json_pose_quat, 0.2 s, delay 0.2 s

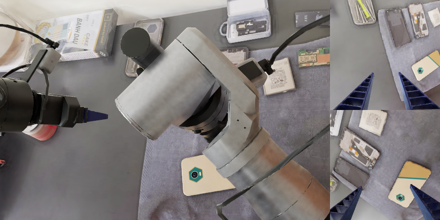R 396 -42 109, 28 3 -96, -80 -54 -25, 99. L 407 200 145, 33 -33 -88, -27 -93 25, 52. Camera 141 -213 722, 39 38 -84, 11 -92 -37
{"right": {"position": [0.396, -0.042, 0.109], "rotation": [0.082, -0.870, 0.472, -0.115], "gripper": 0.099}, "left": {"position": [0.407, 0.200, 0.145], "rotation": [0.151, 0.965, -0.109, 0.187], "gripper": 0.052}}

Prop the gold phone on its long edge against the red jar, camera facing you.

{"right": {"position": [0.360, -0.019, 0.083], "rotation": [0.047, -0.825, 0.562, -0.041]}, "left": {"rotation": [0.151, 0.965, -0.108, 0.187]}}
